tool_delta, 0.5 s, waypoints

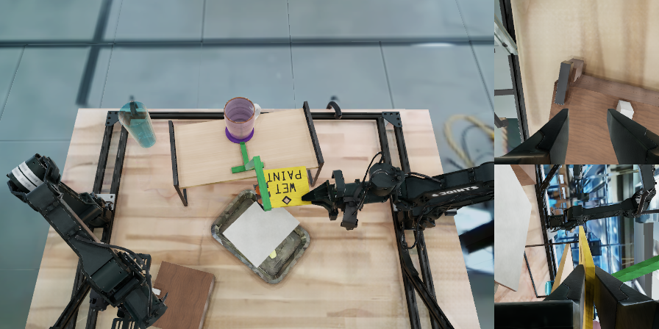R 138 864 311, -99 8 -9, -9 -99 10, 5. L -270 936 74, -7 98 -19, 3 19 98, 27. Camera 1072, -1 91 43, 100 1 0

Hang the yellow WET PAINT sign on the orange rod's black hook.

R527517508500506511495 L493511490510502490501
